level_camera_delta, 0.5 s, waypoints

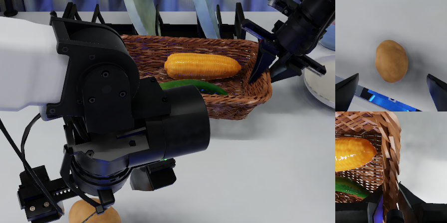R 153 466 682, -51 86 2, 86 51 -7, 13. L -82 429 387, -17 89 43, 92 -2 39, 84. Camera 552, 0 62 79, 100 0 0

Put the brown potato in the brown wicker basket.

R500500500500500500487 L486582532504500503501
